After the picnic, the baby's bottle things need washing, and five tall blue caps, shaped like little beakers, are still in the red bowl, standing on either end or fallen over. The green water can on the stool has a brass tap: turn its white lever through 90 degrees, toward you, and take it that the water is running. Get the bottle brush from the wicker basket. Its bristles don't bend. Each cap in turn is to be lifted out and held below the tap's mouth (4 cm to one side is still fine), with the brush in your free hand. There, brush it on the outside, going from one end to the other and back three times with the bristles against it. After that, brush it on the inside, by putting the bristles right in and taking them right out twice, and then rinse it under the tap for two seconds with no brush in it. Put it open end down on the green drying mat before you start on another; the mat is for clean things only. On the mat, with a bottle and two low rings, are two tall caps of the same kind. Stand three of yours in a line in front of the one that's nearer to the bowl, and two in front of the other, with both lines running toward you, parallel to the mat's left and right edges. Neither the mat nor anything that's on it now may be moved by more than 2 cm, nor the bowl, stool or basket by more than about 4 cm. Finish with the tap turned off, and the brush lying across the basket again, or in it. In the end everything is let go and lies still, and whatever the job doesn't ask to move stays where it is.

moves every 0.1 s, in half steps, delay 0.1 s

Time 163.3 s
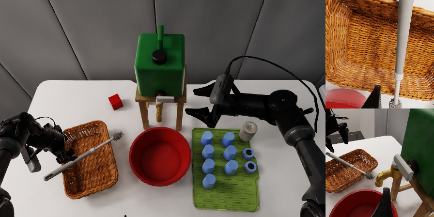C558 R516637344415537537540500592065 L418680327516598512442500581074

hold
hold
hold
hold
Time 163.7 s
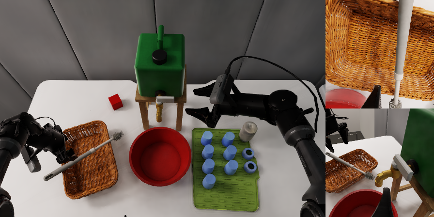C558 R516637344415537537540500592065 L418680327516598512442500581074

hold
hold
hold
hold
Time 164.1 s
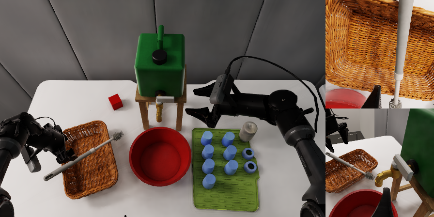C558 R516637344415537537540500592065 L418680327516598512442500581074

done
